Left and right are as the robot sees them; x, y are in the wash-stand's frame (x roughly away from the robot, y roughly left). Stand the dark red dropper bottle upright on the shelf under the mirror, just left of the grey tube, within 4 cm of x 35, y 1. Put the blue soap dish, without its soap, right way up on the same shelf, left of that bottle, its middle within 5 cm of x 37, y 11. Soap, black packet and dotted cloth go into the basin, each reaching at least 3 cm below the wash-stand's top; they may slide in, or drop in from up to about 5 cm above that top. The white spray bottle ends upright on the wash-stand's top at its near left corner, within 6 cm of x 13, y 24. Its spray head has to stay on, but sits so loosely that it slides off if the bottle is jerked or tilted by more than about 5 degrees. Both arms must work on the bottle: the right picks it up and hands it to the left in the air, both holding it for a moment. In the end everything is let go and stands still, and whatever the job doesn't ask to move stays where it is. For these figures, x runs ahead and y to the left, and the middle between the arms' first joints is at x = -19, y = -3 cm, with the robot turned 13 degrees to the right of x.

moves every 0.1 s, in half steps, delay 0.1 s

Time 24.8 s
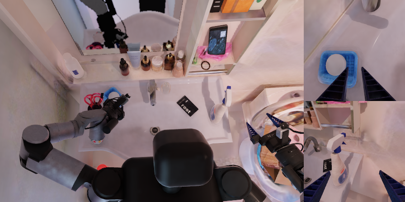C570 R615742321462526589592501540104e614695204 L456789353524576560568530433029e399692284

L498512500500504500500
L498508502
L496506502
hold
hold
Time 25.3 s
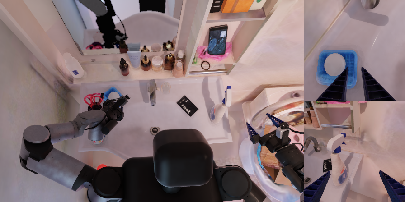C570 R615742321462526589592501540104e614695204 L456791353526576559567530432029e398693284

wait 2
L504508496500502502500
L509518491
L500520496500504502500
L489516505498506502500
L487520513
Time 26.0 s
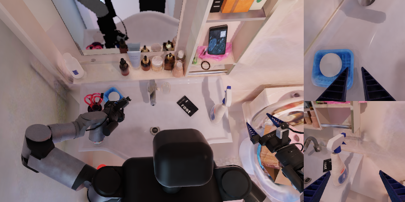C570 R615742321462526589592501540104e614695204 L456794353526577558565531430029e399695285

L493524513
L499528508
L499516506
L502504504500502500471
L502498504502502500471
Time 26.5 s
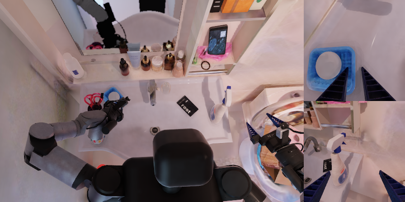C570 R615742321462526589592501540104e614695204 L455799354526578557564531429023e400697287

L502498502502500500484
L500498500500500500493
L502498500500500500494
L502498500500500500494
R493506507500490500476 L502488498500498498494
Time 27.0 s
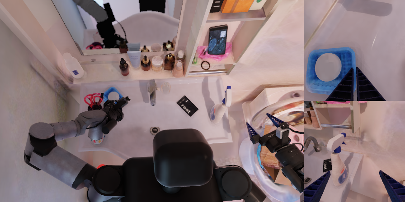C570 R615742321462526589592501540104e615696205 L455799355526577558564531430007e399697286

R487512513500482498476 L504476498503498494494
R484516518500478496486 L506470499505494490494
R482516518500480496500 L511470495505490487494
R482516518498480496500 L511472491503490486494
R482516516496480496500 L511474489506488483494
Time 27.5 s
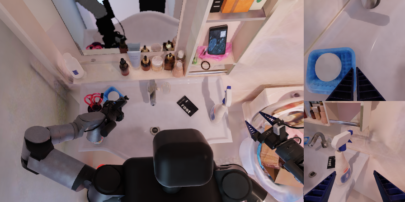C570 R611746325449528581585499553080e621697211 L456794354529574561569528434007e397696283

R482514518497482494500 L513474489506486479494
R482514518497482494500 L512478485504486478494
R480514518497482494500 L513476489504486478494
R482516518497482492500 L513478487505486476494
R480516516497482492500 L514478485505486472494
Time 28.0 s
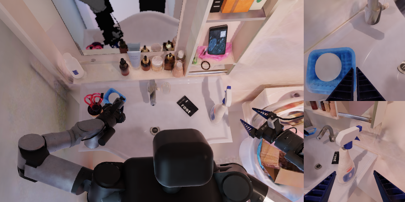C570 R606750329438534571575497567080e628696222 L460787351534564569581516444007e394698276

R482516516497482492500 L512480483503484472494
R482514516497482492500 L514480483503486472494
R482514518497482494500 L514478485503486470494
R480514518497480494500 L510480483501486470494e495498487
R480514516499480494500 L512480483499488468494e497494492
